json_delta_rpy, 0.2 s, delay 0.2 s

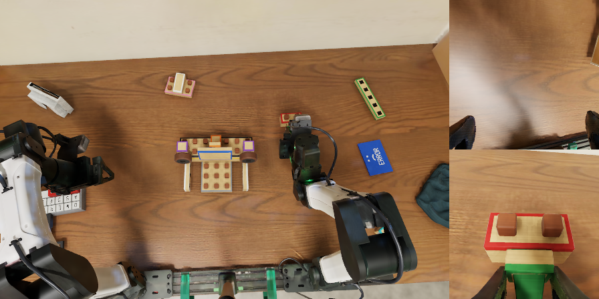R 413 -216 87, 88 -3 -48, 0 -100 6, 31. L 259 320 181, 11 -30 -95, 11 -94 31, 81. Camera 48 -5 911, 35 0 -94, -4 -100 -1

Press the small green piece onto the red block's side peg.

{"right": {"position": {"x": 0.3, "y": 0.8, "z": -9.5}, "rotation": {"roll": 0.2, "pitch": -0.1, "yaw": -0.2}, "grip": 0.00}}
